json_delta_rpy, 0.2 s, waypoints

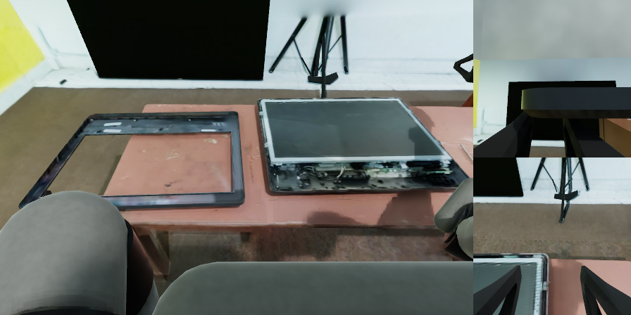R 602 -504 216, 91 3 -41, 2 -100 -2, 53. L 358 506 22, 83 5 56, 6 -100 -1, 26. Base. Camera 63 61 482, 67 -1 -74, 0 -100 1

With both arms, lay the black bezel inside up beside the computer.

{"right": {"position": {"x": -1.5, "y": -18.5, "z": 1.6}, "rotation": {"roll": -0.1, "pitch": 1.2, "yaw": -0.4}, "grip": 0.60}, "left": {"position": {"x": 4.5, "y": -1.9, "z": -2.1}, "rotation": {"roll": 0.2, "pitch": -0.1, "yaw": -0.6}, "grip": 0.23}}
